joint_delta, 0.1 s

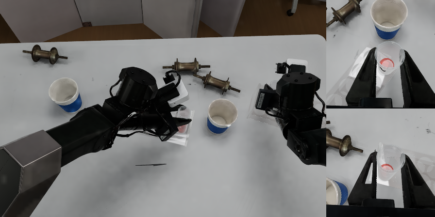R joints 9 104 -45 -21 -16 11, 419 -313 147, 79 -15 -59, -18 -98 1, 29. L joints -42 126 -87 0 -24 16, 354 -81 157, 26 -77 -59, -94 -33 1, 29. Camera 80 -22 755, 44 -2 -90, -4 -100 0

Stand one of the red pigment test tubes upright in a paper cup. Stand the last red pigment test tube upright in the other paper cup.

R509463416616513497471 L519464457570514487471
